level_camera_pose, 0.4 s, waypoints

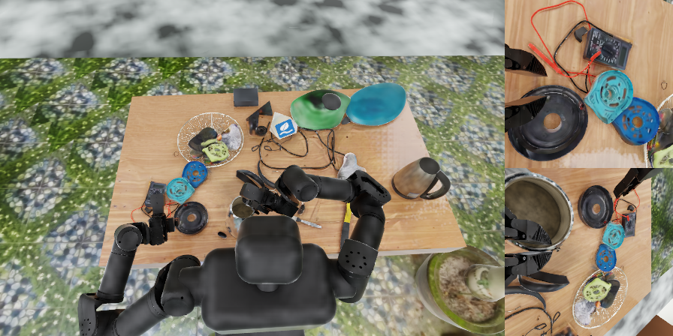R -13 1040 429, -52 75 41, 38 -23 90, 9. L -340 1177 375, -5 90 42, 99 0 12, 31. Camera 1253, 1 88 48, 100 -1 0
R497760357448575541538477590009 L415794344495590542599500512031

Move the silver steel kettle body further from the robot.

R477760388445575537531477592000 L415794344495590542599500511030
